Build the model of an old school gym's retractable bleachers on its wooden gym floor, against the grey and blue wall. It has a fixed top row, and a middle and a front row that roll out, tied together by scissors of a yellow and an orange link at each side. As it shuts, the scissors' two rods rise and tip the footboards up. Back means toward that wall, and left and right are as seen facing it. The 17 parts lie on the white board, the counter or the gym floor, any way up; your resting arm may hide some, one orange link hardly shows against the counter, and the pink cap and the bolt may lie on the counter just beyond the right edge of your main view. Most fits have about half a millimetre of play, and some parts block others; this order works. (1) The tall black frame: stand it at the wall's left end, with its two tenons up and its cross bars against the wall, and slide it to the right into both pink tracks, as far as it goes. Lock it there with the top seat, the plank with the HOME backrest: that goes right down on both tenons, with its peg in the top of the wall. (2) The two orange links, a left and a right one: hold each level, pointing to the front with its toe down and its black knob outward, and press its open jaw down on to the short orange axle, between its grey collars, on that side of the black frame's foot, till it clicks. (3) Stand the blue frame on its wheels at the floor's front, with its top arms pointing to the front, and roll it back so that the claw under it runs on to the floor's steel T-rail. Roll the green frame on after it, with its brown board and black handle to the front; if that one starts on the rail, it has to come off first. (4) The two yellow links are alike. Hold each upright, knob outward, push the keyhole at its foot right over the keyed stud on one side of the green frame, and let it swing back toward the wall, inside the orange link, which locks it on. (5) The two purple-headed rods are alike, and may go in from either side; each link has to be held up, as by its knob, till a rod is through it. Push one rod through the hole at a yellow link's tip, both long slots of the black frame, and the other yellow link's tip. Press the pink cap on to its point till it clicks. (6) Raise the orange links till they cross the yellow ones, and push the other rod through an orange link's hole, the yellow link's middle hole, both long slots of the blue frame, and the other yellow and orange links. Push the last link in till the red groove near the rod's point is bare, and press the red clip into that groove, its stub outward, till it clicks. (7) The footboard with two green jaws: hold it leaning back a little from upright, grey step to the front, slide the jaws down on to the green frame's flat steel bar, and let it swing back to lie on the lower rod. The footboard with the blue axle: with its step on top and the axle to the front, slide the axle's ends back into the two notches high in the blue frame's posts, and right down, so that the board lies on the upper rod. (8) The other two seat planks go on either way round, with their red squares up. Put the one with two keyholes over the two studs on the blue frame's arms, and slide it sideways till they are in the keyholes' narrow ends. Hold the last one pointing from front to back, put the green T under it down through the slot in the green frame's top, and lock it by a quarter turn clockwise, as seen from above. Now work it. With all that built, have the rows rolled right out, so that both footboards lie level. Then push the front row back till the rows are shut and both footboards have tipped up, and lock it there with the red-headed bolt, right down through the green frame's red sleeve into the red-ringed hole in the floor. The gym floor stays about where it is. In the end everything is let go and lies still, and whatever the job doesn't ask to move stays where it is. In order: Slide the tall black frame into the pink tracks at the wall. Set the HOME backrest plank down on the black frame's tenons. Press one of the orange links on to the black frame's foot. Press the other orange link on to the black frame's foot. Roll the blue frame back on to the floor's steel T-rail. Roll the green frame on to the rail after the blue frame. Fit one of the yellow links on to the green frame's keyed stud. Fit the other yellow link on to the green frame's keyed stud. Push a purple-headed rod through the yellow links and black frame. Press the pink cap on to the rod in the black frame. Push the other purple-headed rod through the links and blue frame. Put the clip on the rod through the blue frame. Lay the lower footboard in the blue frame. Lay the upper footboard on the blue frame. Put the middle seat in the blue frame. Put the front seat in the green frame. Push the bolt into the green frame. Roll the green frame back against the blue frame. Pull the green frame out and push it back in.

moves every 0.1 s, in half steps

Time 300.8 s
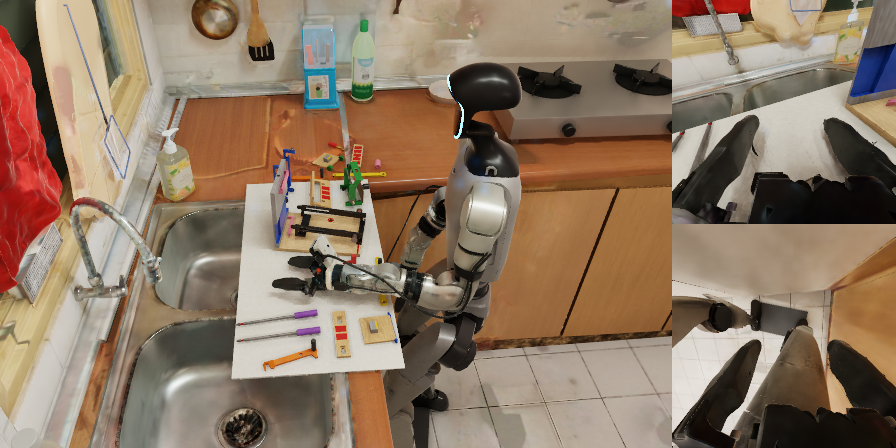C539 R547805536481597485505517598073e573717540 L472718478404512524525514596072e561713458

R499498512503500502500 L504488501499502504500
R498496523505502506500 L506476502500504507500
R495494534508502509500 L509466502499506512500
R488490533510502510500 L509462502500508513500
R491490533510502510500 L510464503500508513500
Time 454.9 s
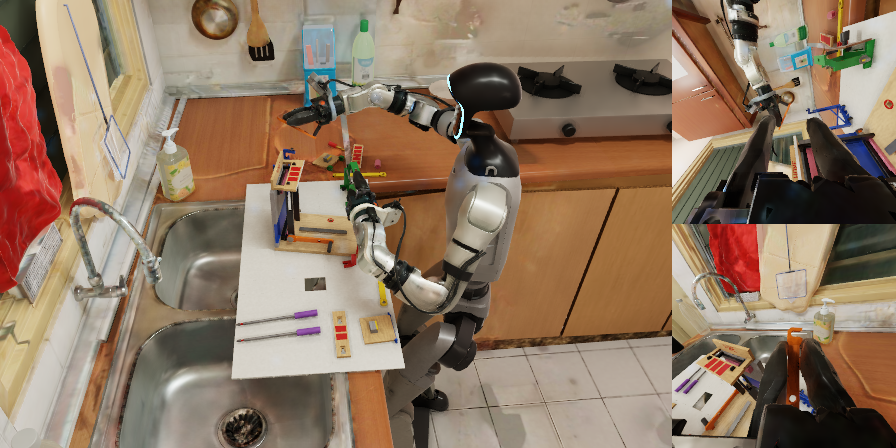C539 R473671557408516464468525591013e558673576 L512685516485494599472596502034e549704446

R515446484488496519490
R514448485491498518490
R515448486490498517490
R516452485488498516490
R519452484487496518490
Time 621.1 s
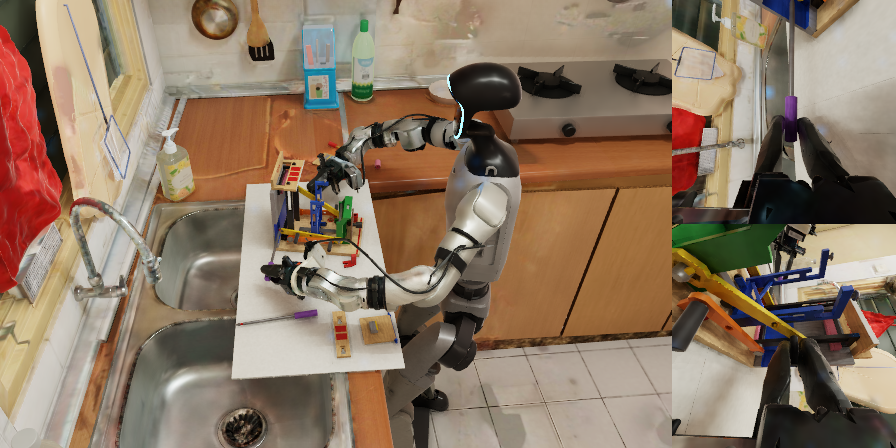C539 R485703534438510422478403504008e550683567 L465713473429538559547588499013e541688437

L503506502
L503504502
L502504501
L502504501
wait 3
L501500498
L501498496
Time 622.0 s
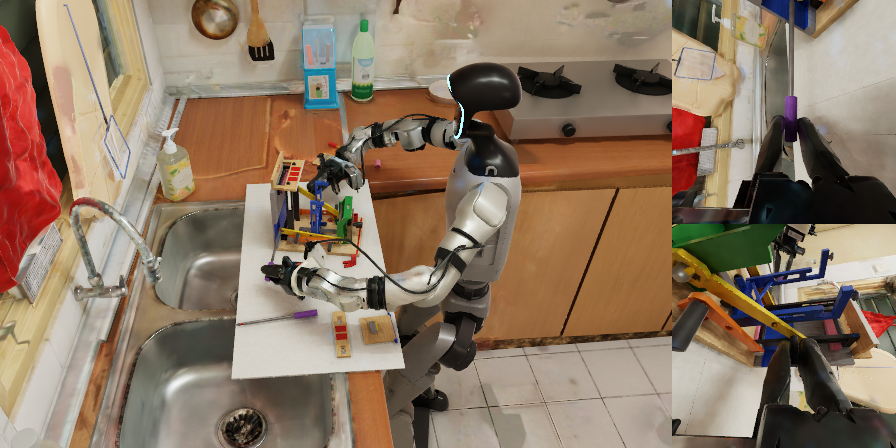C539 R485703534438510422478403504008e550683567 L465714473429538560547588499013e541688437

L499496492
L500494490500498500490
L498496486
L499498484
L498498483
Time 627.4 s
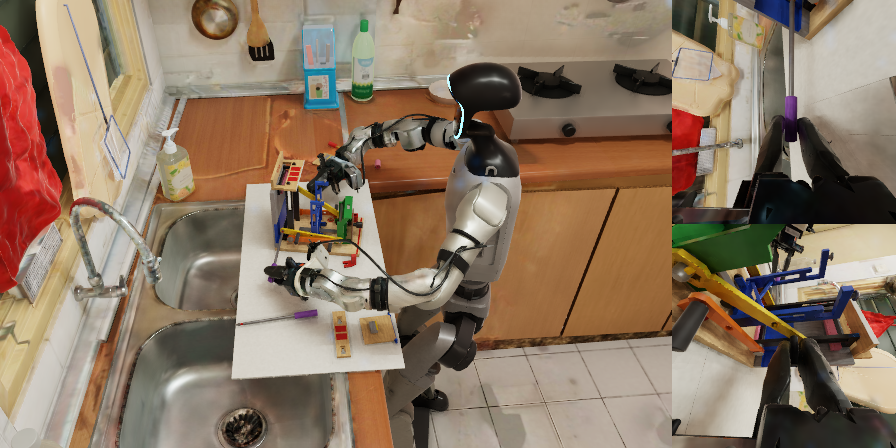C539 R485703534438510422478403504008e550683567 L466715473429539559547588498013e542689436

hold
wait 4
L500496500497502500490
L500490500
L498486499
L497482498500504500490
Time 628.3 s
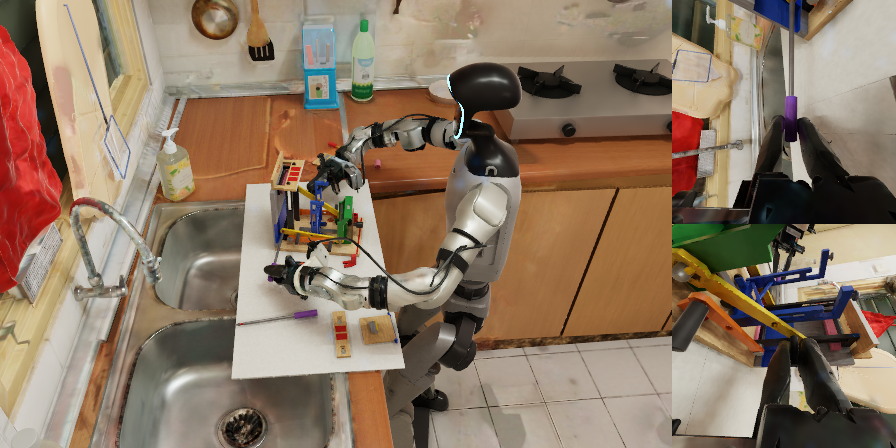C539 R485703534438510422478403504008e550683567 L466714473430540559548588496013e542688436

L498480499
L498480496
L499480494
L500476497
L501480498
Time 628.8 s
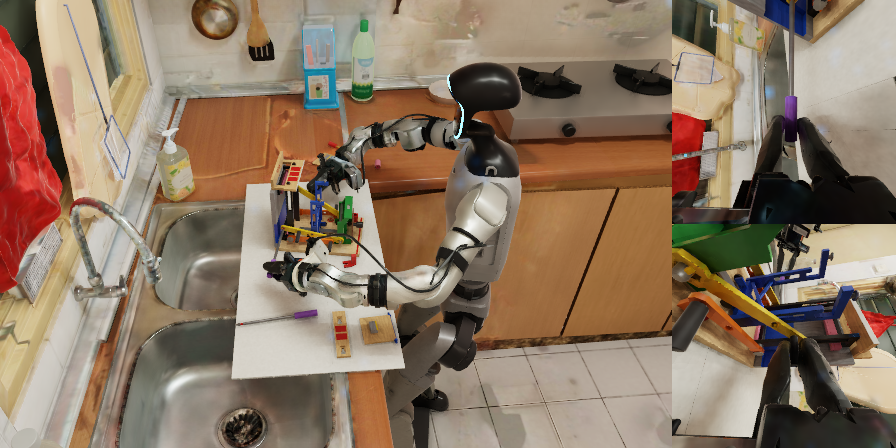C539 R485703534438510422478403504008e550683567 L466711473431541560548588495013e541687436

L501478498
L502478497
L502482494
L502482494
L502482494
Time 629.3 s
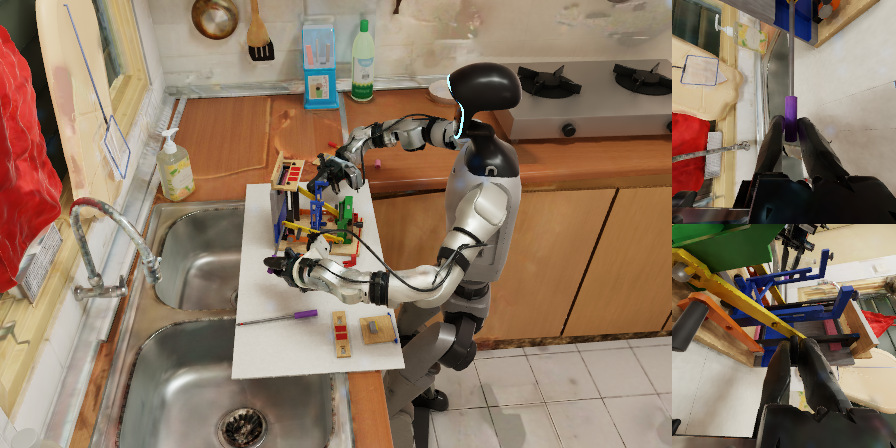C539 R485703534438510422478403504008e550683567 L467708473431541560548588495013e542685435

L502484494
L502482494
L503480492
L503482492
L504482495
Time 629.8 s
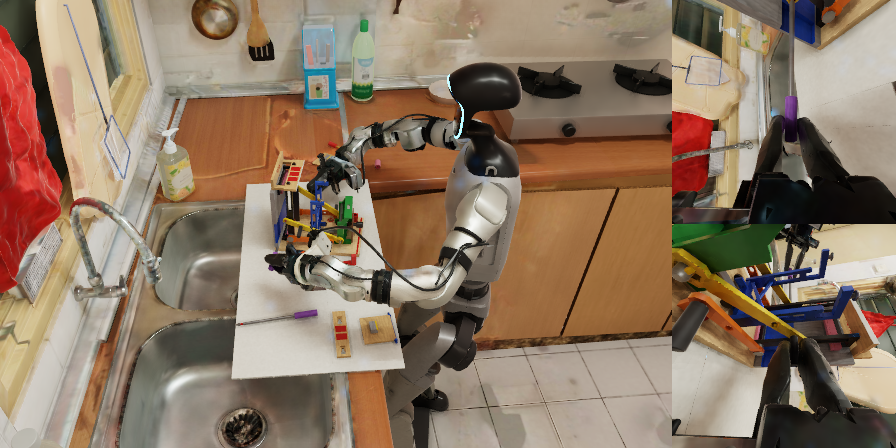C539 R485703534438510422478403504008e550683567 L468705472431541560548588495013e543684433

L504482495
L504484495
L505482496
L505480496
L502482497
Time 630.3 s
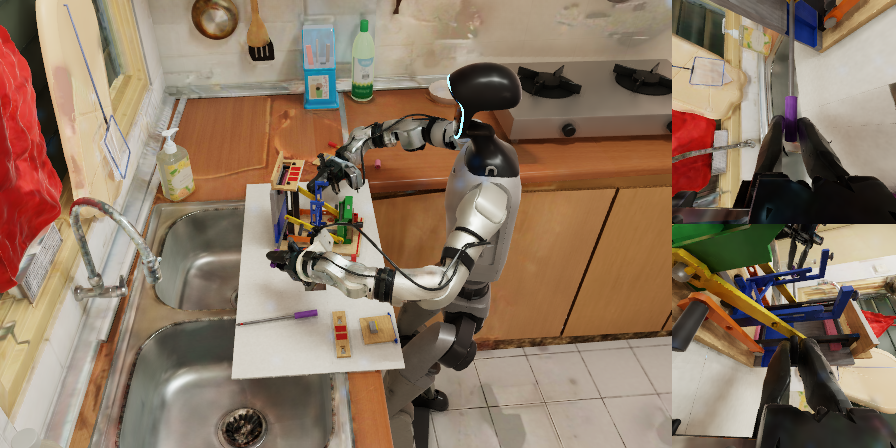C539 R485703534438510422478403504008e550683567 L469703472431541560548588495013e544683432

L504482495
L505480496
L505482496
L505482496
L505480496
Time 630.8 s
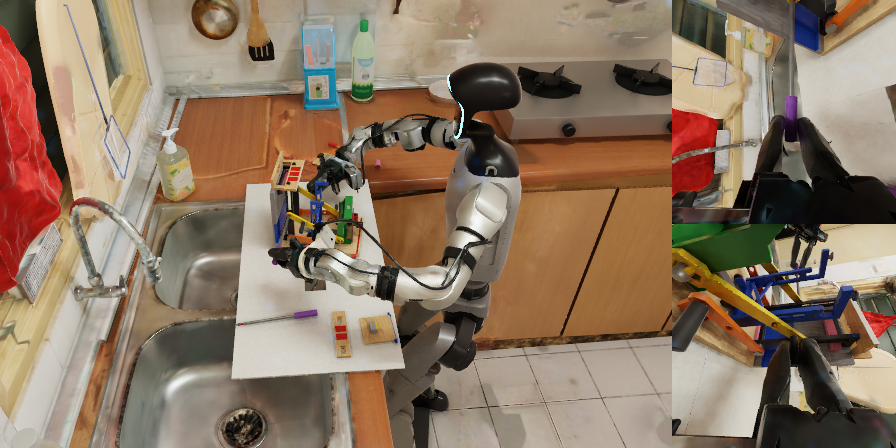C539 R485703534438510422478403504008e550683567 L470701472431541560548588495012e545682431

L505482496
L502488497
L500490497
L499492494
L499492494
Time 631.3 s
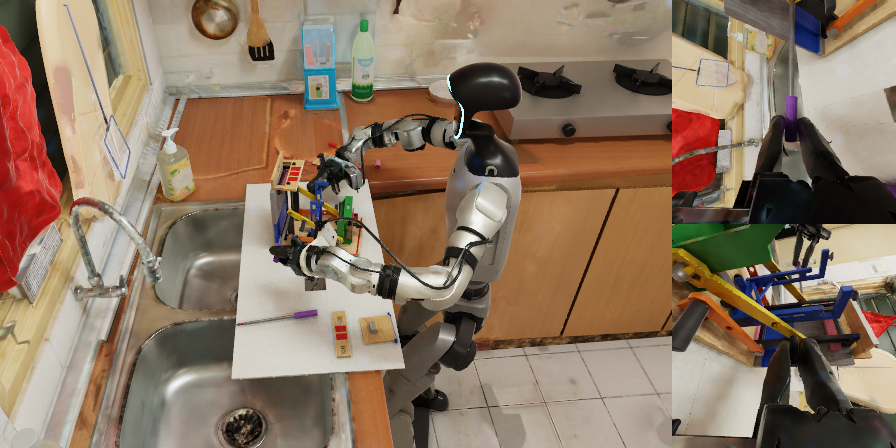C539 R485703534438510422478403504008e550683567 L470699472431541560548588496012e545682430

L498494496
L498496499
hold
hold
hold
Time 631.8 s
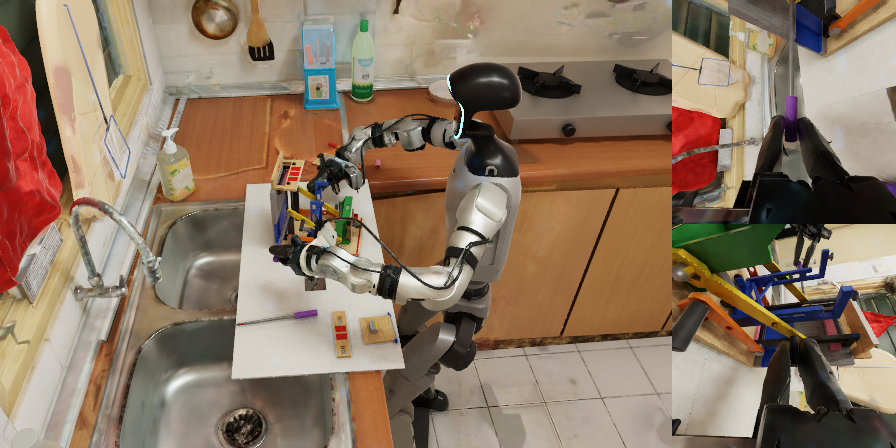C539 R485703534438510422478403504008e550683567 L470699472431540560548588496012e545682430

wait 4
L500500503
L499500504
L501502508
L500502513
L502502517
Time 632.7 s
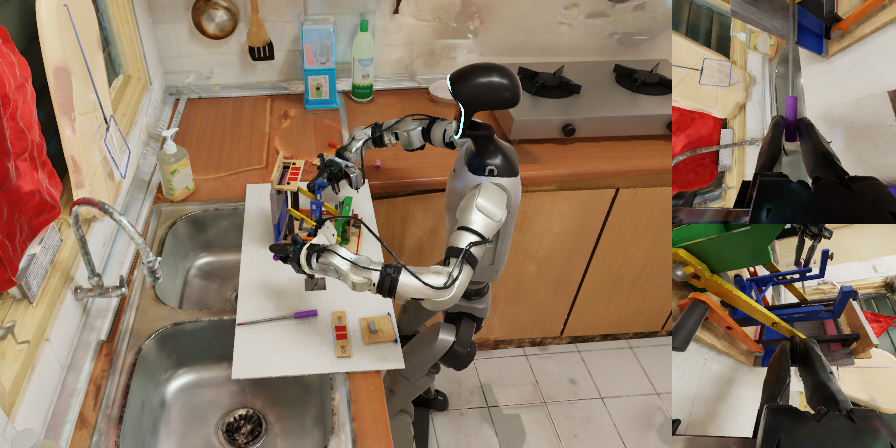C539 R485703534438510422478403504008e550683567 L470698472430540560547588497012e545682430

L501504518
L502502517
L501502518
L503502520
L501502518
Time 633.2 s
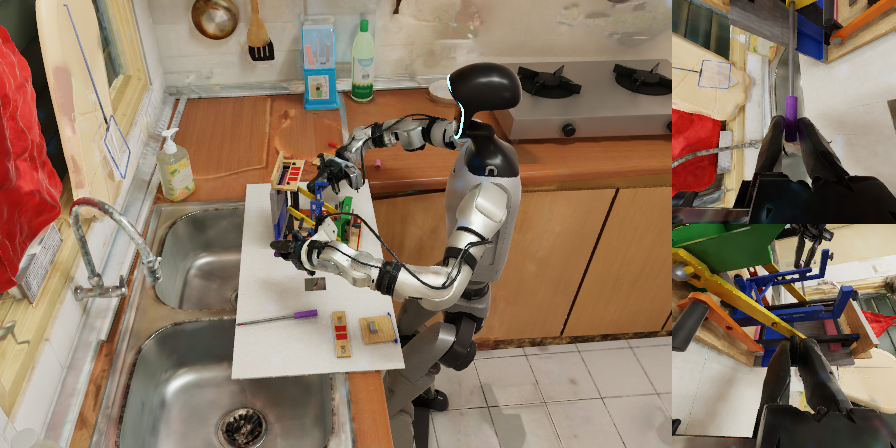C539 R485703534438510422478403504008e550683567 L471698475430540560548588497012e545682431

L501502518
L501502518
L502502517
L503502520
L502502521
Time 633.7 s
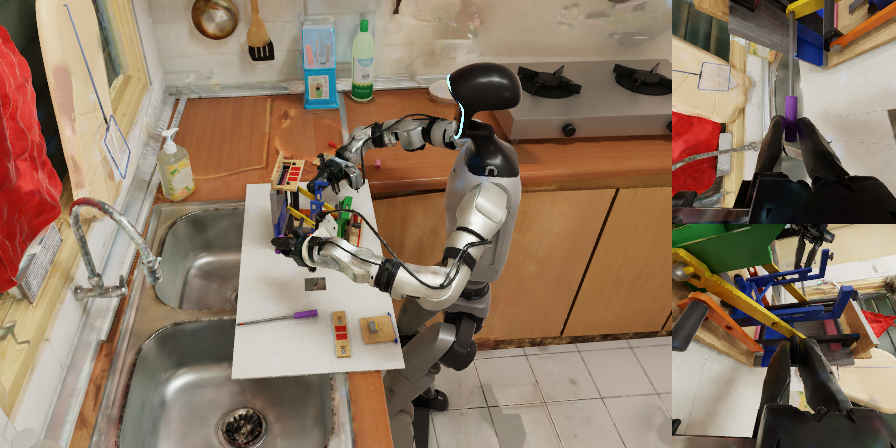C539 R485703534438510422478403504008e550683567 L471698478430540560548588497012e544683431

L501502518
L502502517
L503500520
L501500518
L503502520
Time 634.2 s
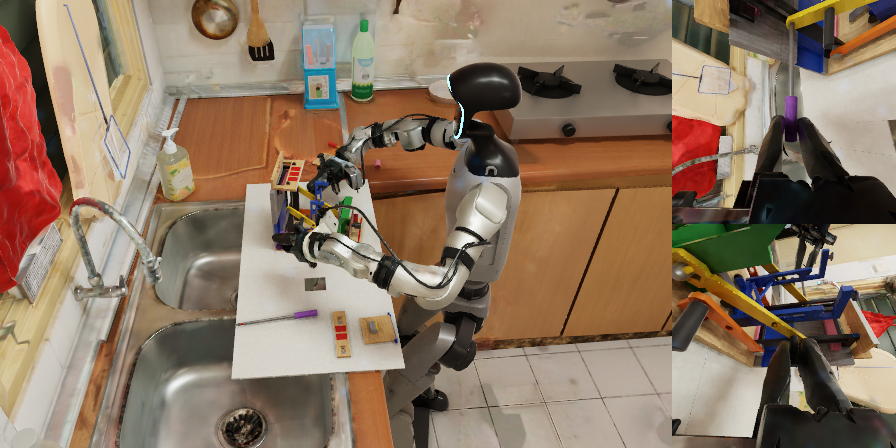C539 R485703534438510422478403504008e550683567 L471698481430540560548588498012e544683432

L503502520
L502500517
L501500518
L503502520
L503502520
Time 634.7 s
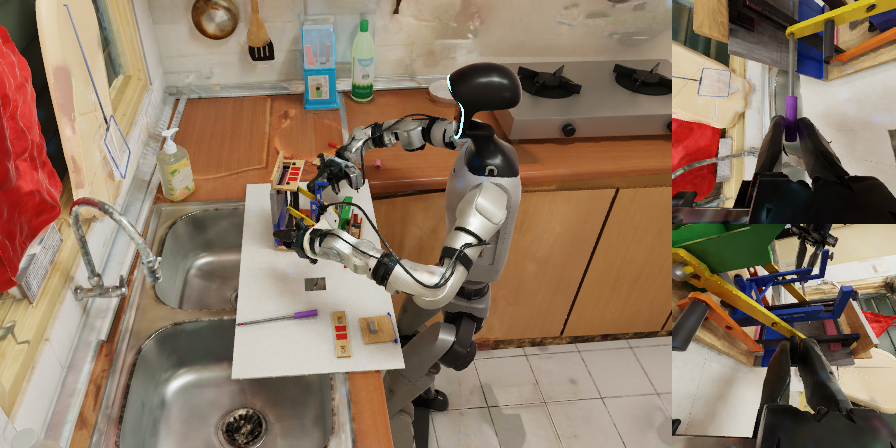C539 R485703534438510422478403504008e550683567 L472698484430540560548588498012e543684433

L503502520
L503502520
L502502517
L502502511
L501500508
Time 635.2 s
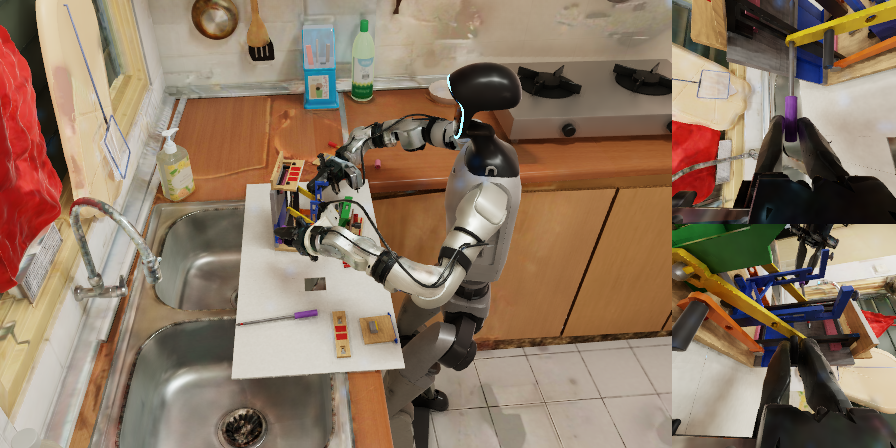C539 R485703534438510422478403504008e550683567 L472699486430540560548588498012e542685434

L501500508
L501500508
L501500508
L501500506
hold
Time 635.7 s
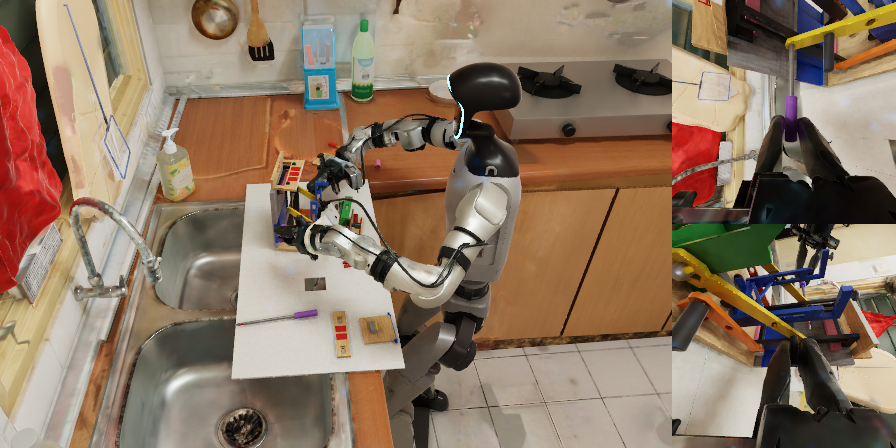C539 R485703534438510422478403504008e550683567 L472699487431540560547588497012e542685434

hold
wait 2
L501502506
L503502512
L503502510
L502500511
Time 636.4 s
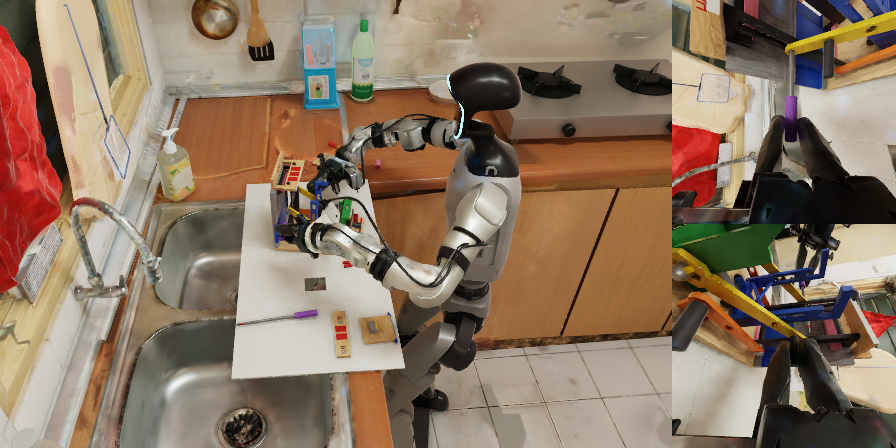C539 R485703534438510422478403504008e550683567 L472699488431540560548588497012e542685435

L502500514
L502500511
L501500508
L501500508
L500500513
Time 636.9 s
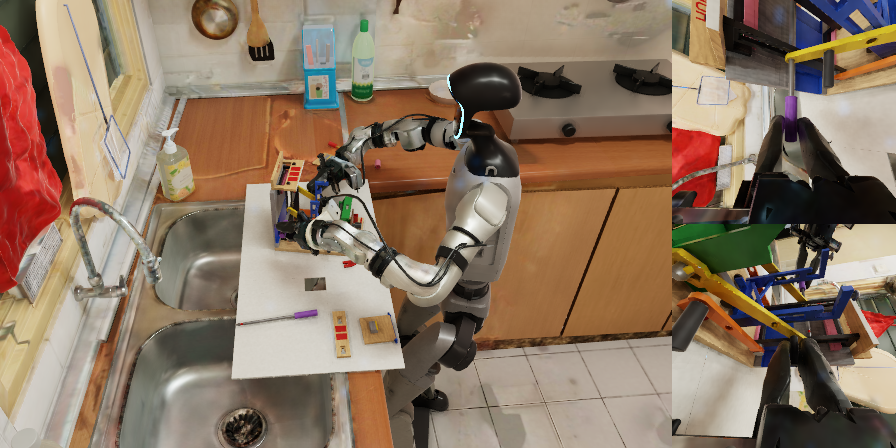C539 R485703534438510422478403504008e550683567 L473699491431540560548588497012e541686436

L502500514
L502500514
L502500511
L502500511
L502500511
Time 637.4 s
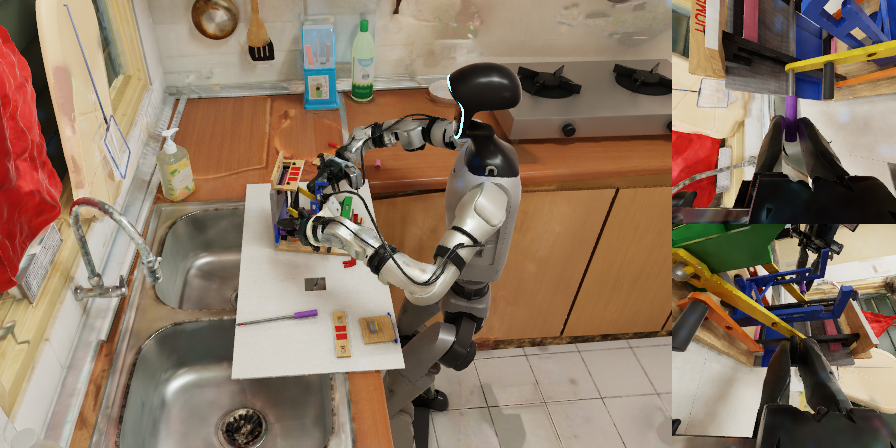C539 R485703534438510422478403504008e550683567 L473699494431540560548588497012e540686437

L503500512
L502500514
L502500514
L501498516
L501498516
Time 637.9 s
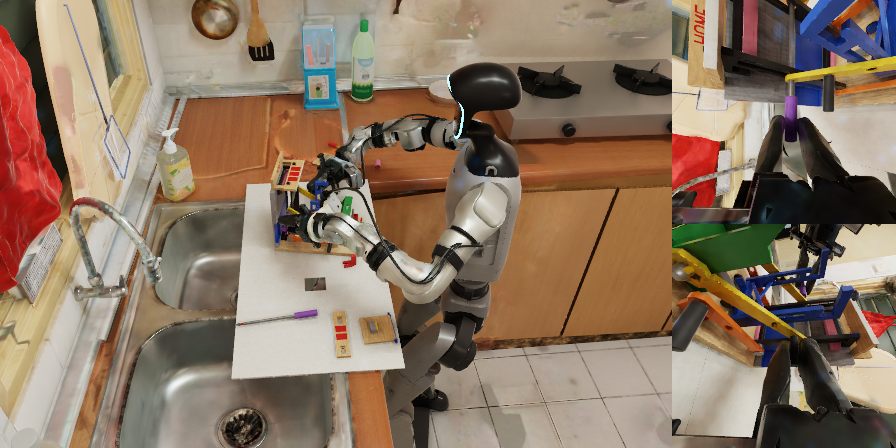C539 R485703534438510422478403504008e550683567 L473699497431540560548588497012e539687439

L502500517
L503500510
L502498511
L502498514
L502498511
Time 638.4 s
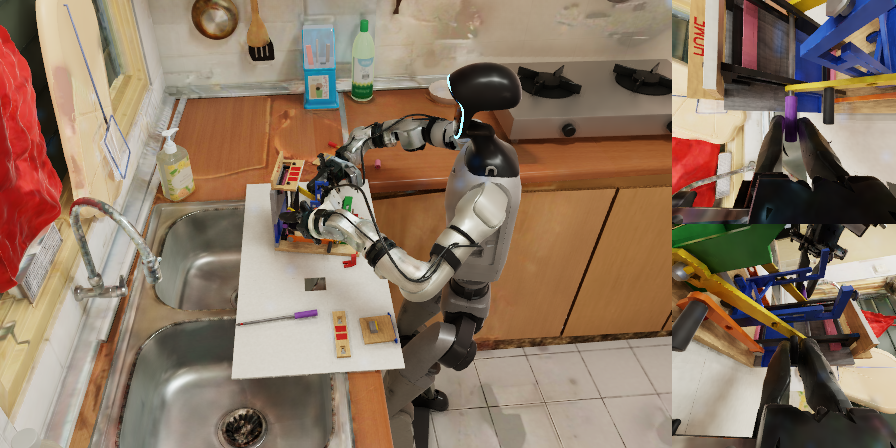C539 R485703534438510422478403504008e550683567 L474699499431540560548588497012e538687440

L501500506
hold
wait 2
R500500500501500498523 L500498503
R500500500501500498523 L501498506
R500498500500500500517 L501498506
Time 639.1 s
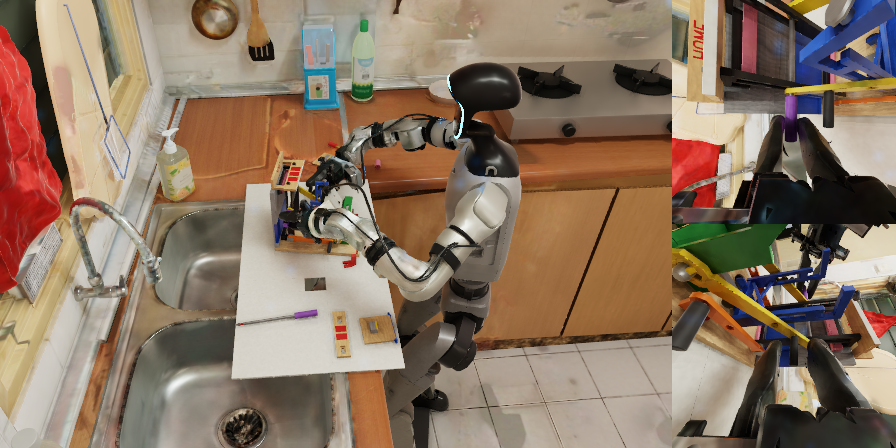C539 R485703534439511422477403504027e550683567 L474699500431540560548588496012e537687440

L501498506
hold
hold
hold
hold
R507498510
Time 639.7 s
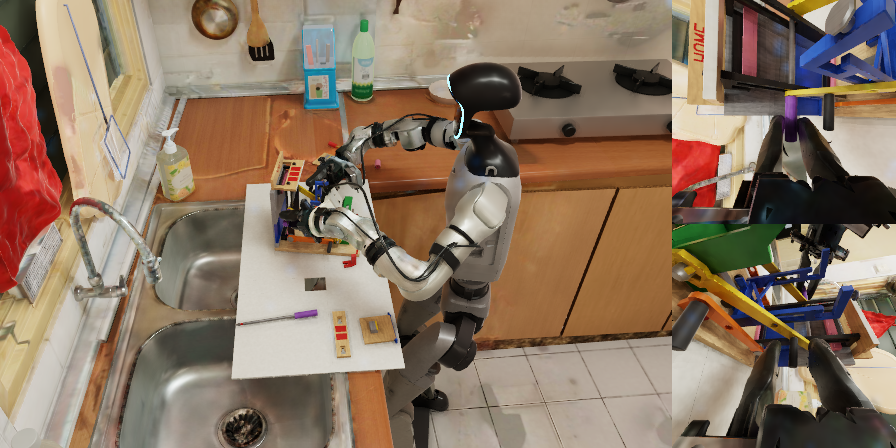C539 R485703534438511422478403504030e550683568 L474699501431540560548588496012e537687441

R514498518
R520500523
R523500520
R522500521
R523500522
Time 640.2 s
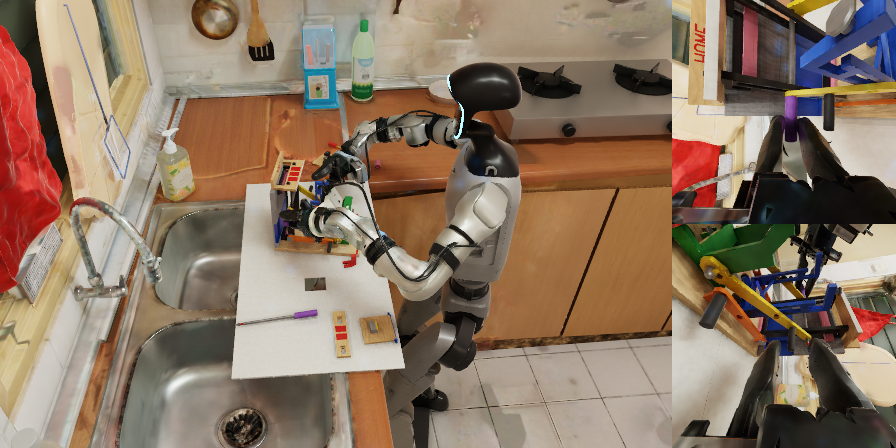C539 R488702540438511422478402504030e553682571 L474699501431540560548588496012e537687441

R523500522
R519500524
R519506522500502497500
R515512526502506494500
R513514530503510492500
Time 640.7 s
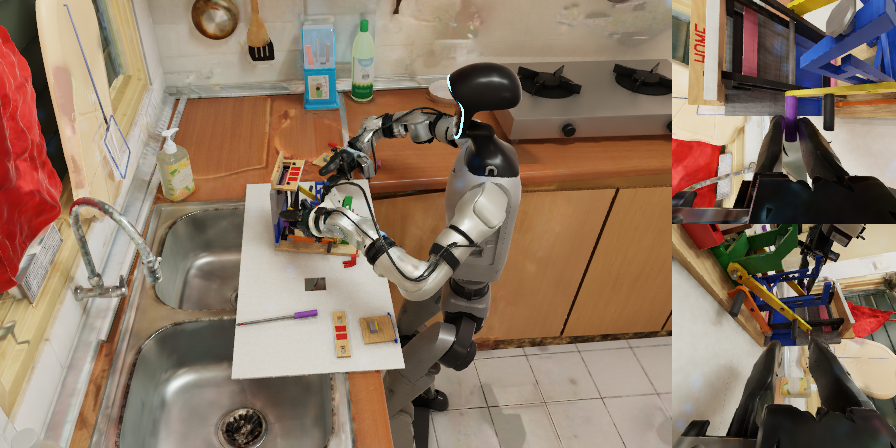C539 R493704546437513424476403503030e557682574 L474699501431540560548588496012e537687441

R510512523502508491500
R511512526502508491500
R512514527503510492500
R512514524503508492500
R512512521504508491500
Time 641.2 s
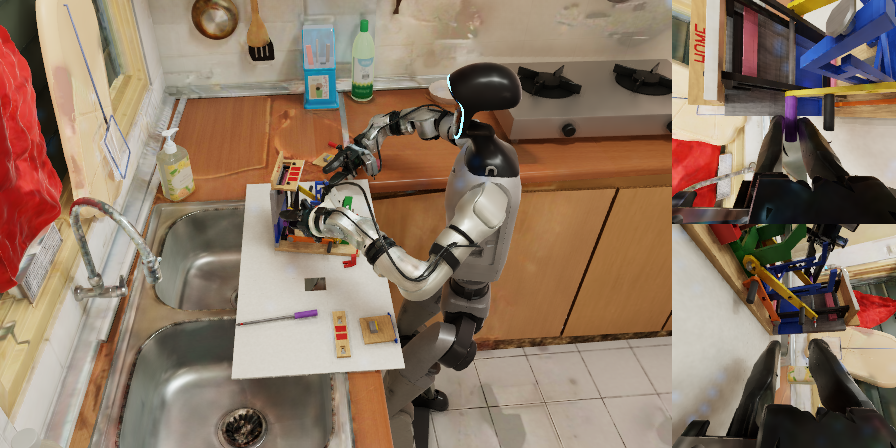C539 R495706551433518428472404502030e561681576 L474699501431540560548588496012e537687441

R512510524506508489500
R516512529505508486500
R514512528505508486500
R516512529506508485500
R512510521506506489500
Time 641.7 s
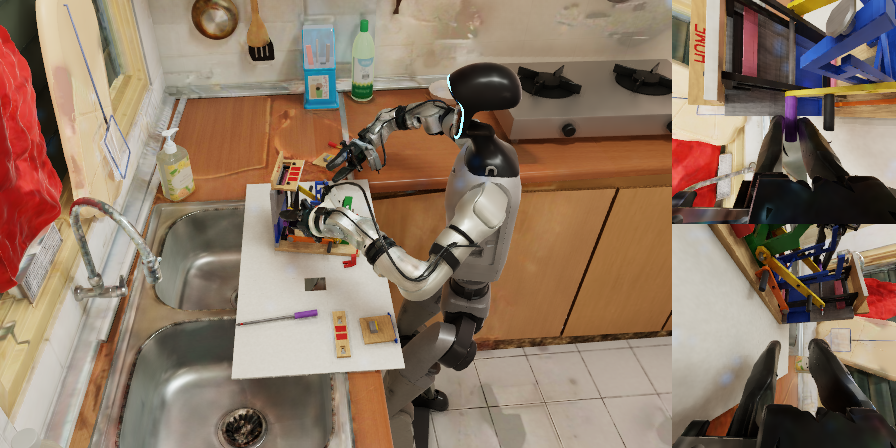C539 R498707558430528434463407499030e565678579 L474699501431540560548588496012e537687441

R511510518506506489500
R515512524505506486500
R518510529508508483500
R518512529508508483500
R516508525505508486500
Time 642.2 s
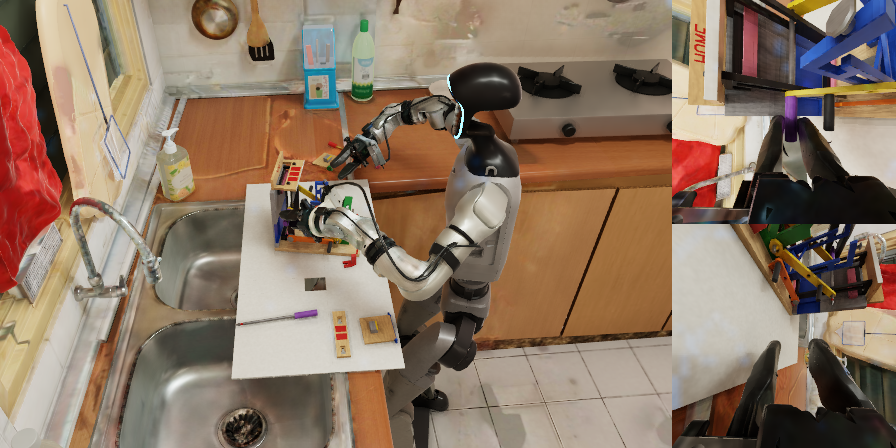C539 R501709563430538439455411496030e568676580 L474699501431540560548588496012e537687441

R515508524505508486500
R518508526506508485500
R520510527508508483500
R520508527508508483500
R515506524507508488500
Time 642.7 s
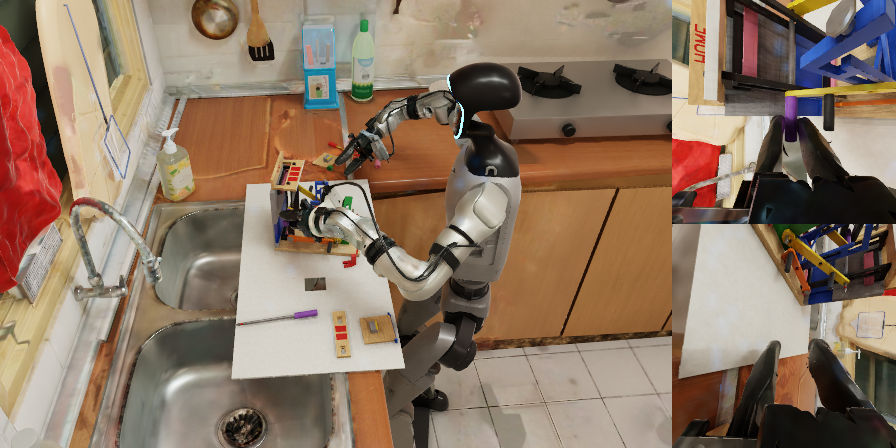C539 R505710569432549446445417494030e572672581 L474699501431540560548588496012e537687441

R516508522505508486500
R519510524506508485500
R521508528506510482500
R521508528508510483500
R516508522505508486500
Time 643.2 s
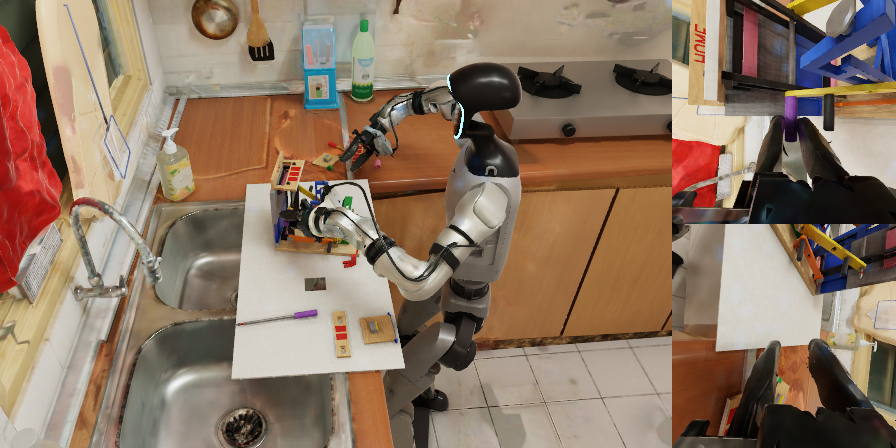C539 R509711574435559452436424493030e575670582 L474699501431540560548588496012e537687441

R519508522505506486500
R521508526505508484500
R523508530506510482500
R523508530506510482500
R519508522505508486500
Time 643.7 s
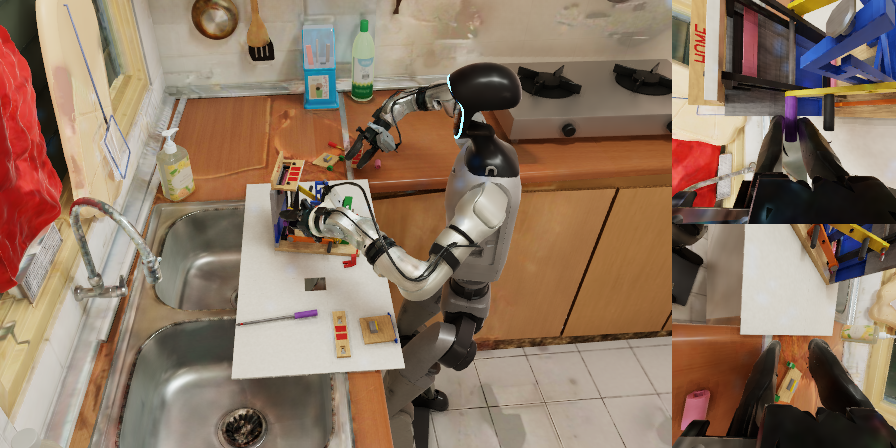C539 R513713579440568458428431494030e577668582 L474699501431540560548588496012e537687441

R520508520505508486500
R524508525505510484500
R525508526506510482500
R526508529506512482500
R520508523505510486500
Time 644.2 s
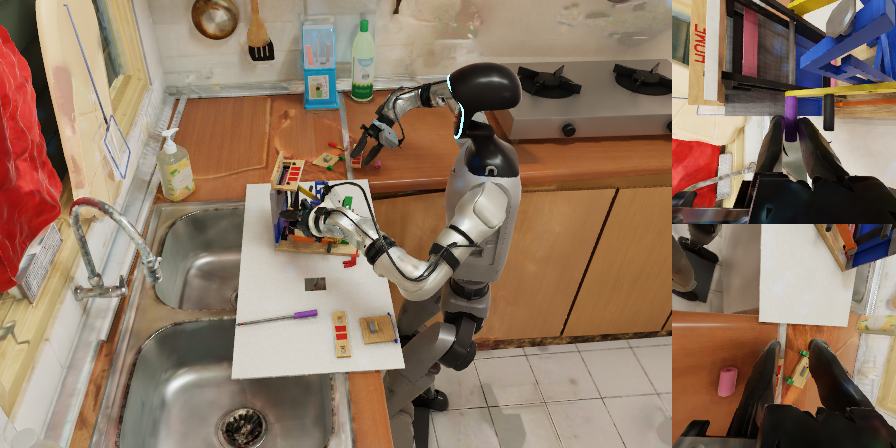C539 R517714583445576465420440496030e580666582 L474699501431540560548588496012e537687441

R522508521504510485500
R523508522505510484500
R527506528505512484500
R527508528506512482500
R522506521504510485500
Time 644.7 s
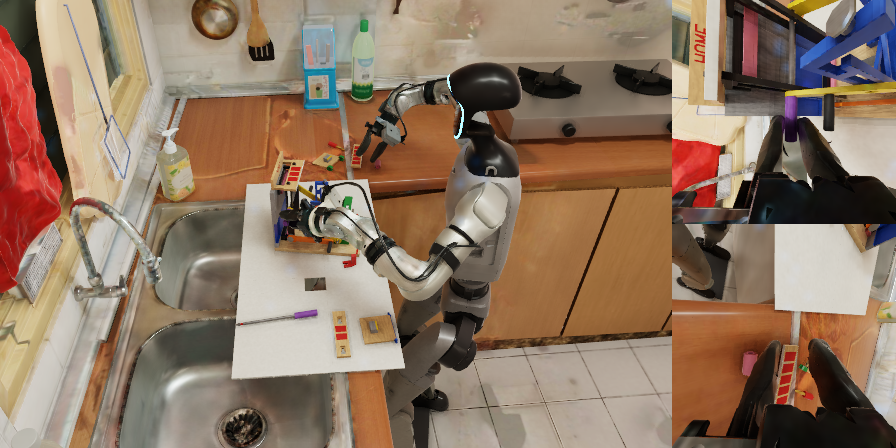C539 R522715588451583471414449499030e582664582 L474699501431540560548588496012e537687441

R520506520502508487500
R522506521504510488500
R524506525505510486500
R523504522505510486500
R520506517502508487500
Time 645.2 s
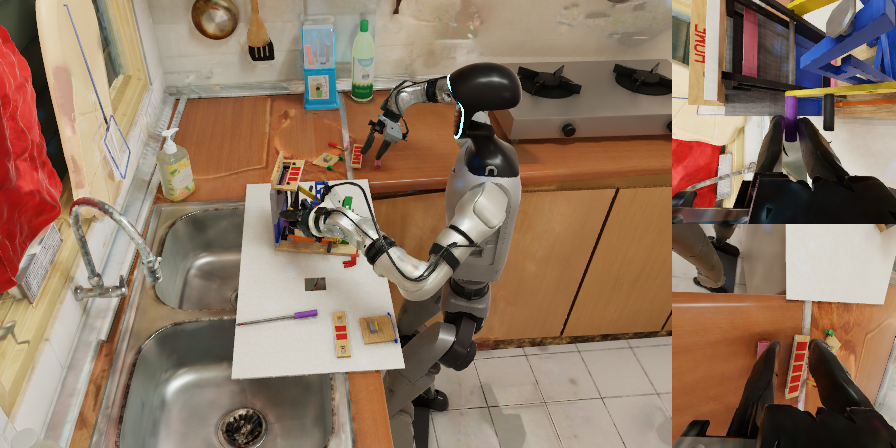C539 R526715591457587476410456503030e583663582 L474699501431540560548588496012e537687441

R520504517503510490500
R516504515502508491500
R515504514502506491500
R515504514502506491500
R514504515503508492500
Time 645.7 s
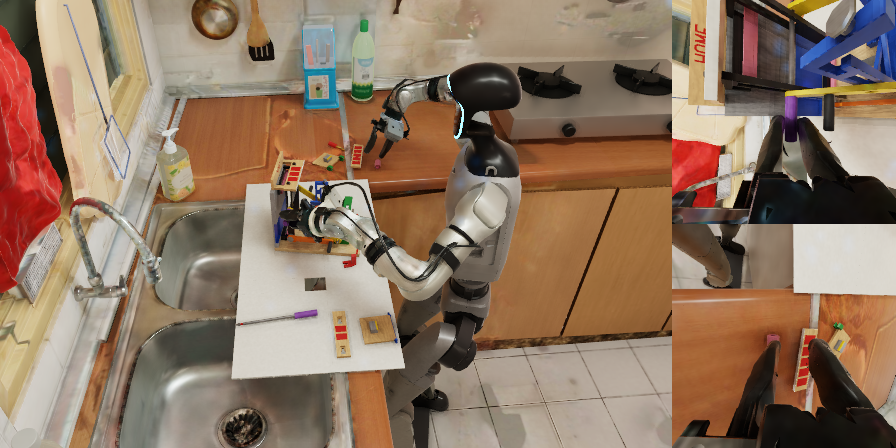C539 R528715593461590479408461506030e584662582 L474699501431540560548588496012e537687441

R514504515503508492500
R513504512503506492500
R514504511502504494500
R514502511502504494500
R513504510502504494500
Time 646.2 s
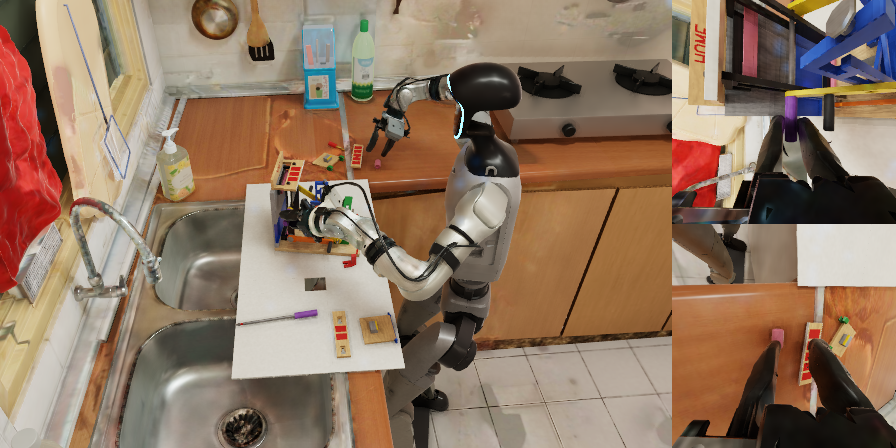C539 R530715595463591481407463508030e585662582 L474699501431540560548588496012e537687441

R511504508502504494500
R510504510502504494500
R510502510502504494500
R510502510502504494500
R510502510501506496500
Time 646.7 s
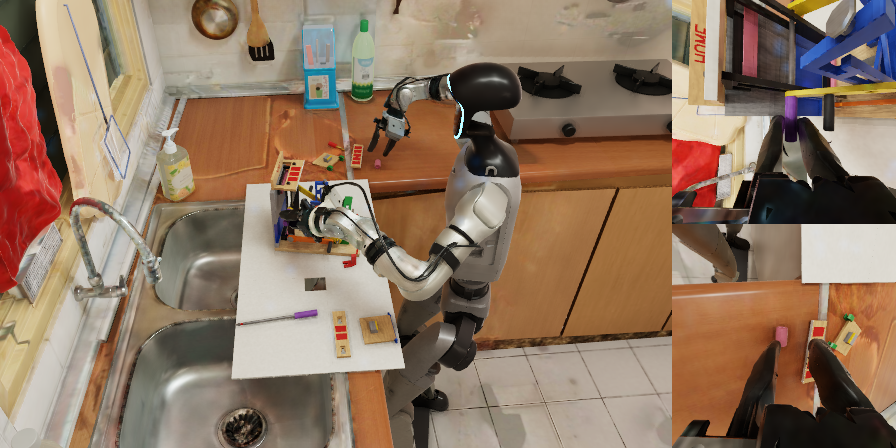C539 R531716596465592483406466509030e585662581 L474699501431540560548588496012e537687441

R510502510501504496500
R510502510501504496500
R510504510501504496500
R508504509501504496500
R510504510502504494500
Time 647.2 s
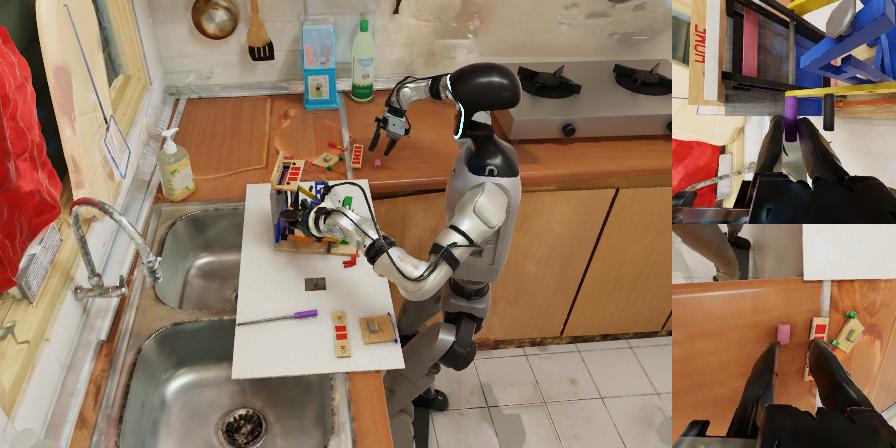C539 R532716597466593483406468510030e585662581 L474699501431540560548588496012e537687441

R510504510502506494500
R508502509
R508502506
R506502505
R506502505
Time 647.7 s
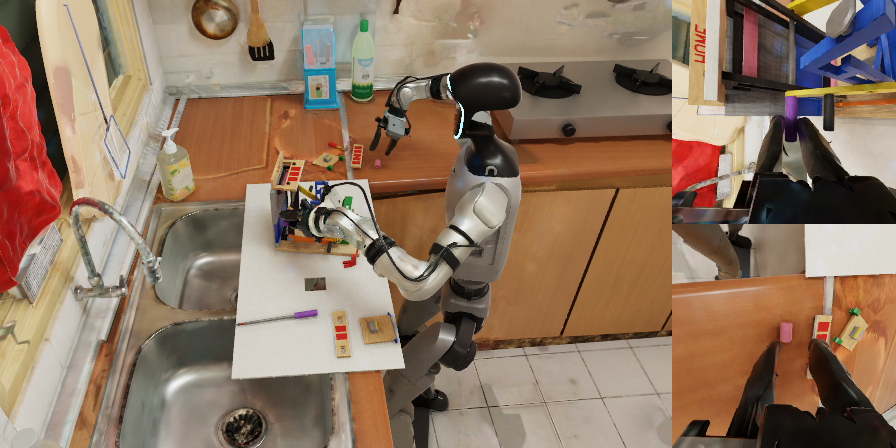C539 R532716597467593484406469512030e585661581 L474699501431540560548588496012e537687441

R505502506
R504502505
R504500505
hold
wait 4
R498508499500498497500
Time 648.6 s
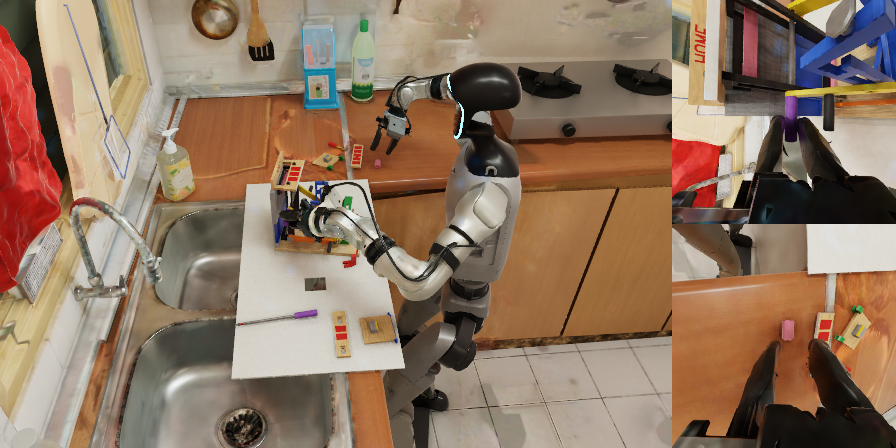C539 R533716598468594485405470512030e585662581 L474699501431540560548588496012e537687441

R497516498499496494500
R495520496498496493500
R497518498498496493500
R498518499499496492500
R498516499499498492500
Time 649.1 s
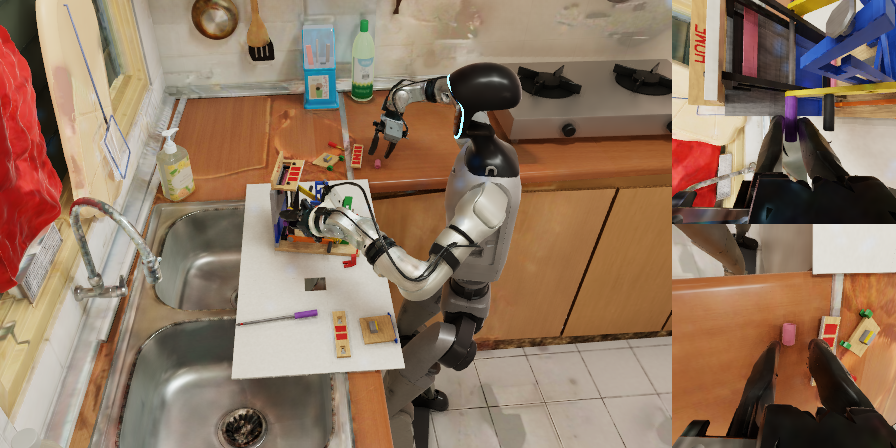C539 R532719597472595483404474510030e582664582 L474699501431540560548588496012e537687441

R500516497498498493500
R500514497499500494500
R500514497499498494500
R500512497499498494500
R500512497
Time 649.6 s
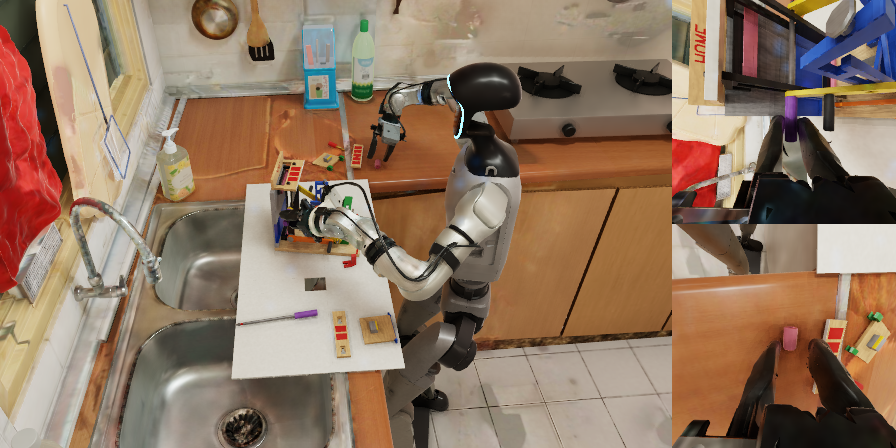C539 R531722597476595482403477510030e580665582 L474699501431540560548588496012e537687441

R501510498498500496500
R500510497
R500510497498500496500
R500508497
R501508496499500494500
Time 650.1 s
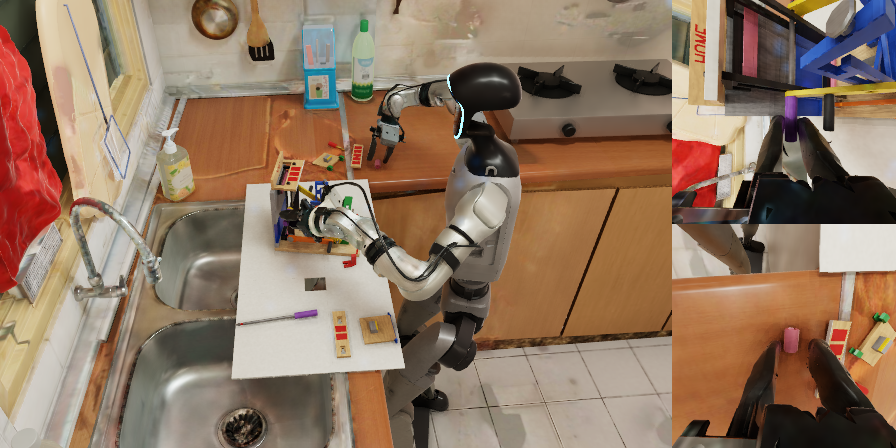C539 R531723597478596481403479510030e579666582 L474699501431540560548588496012e537687441

R500508497
R500510497
R500508497500498497500
R500508497
R500508497498498496500
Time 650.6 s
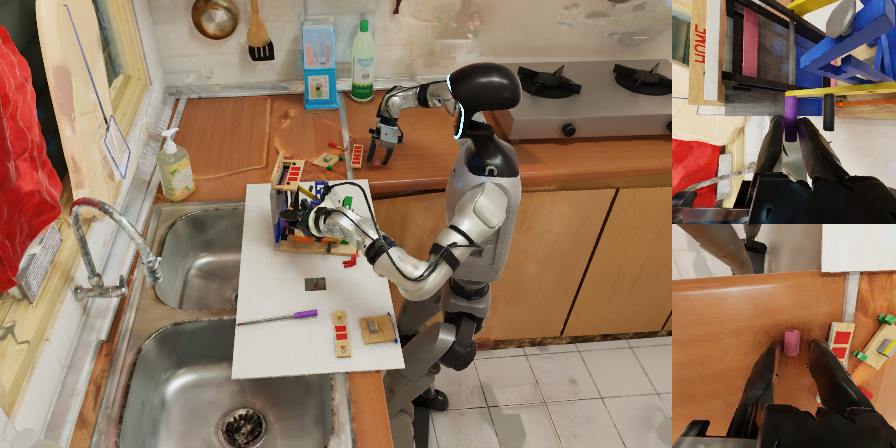C539 R531724596480596480402481510030e577667582 L474699501431540560548588496012e537687441

R500508497
R500508497
R501508498500500497500
R500506497
R500504497
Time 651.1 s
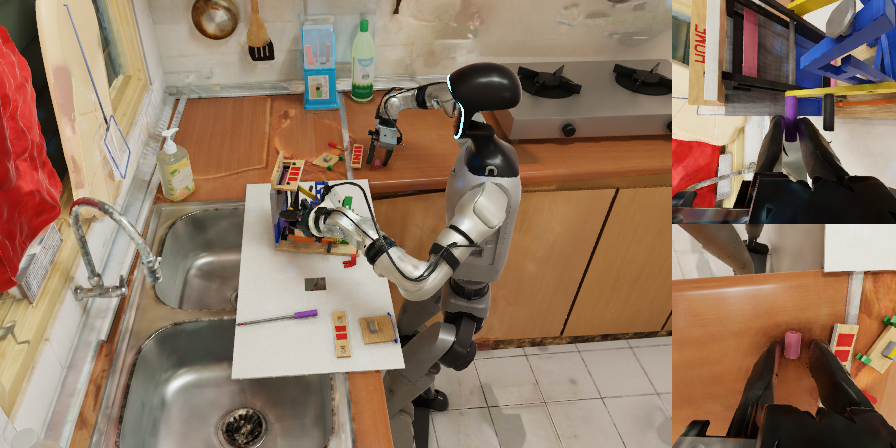C539 R531725596481596480402483510030e576668582 L474699501431540560548588496012e537687441

R501504498
hold
hold
R500504497
R500504497
R500504497
R500504497
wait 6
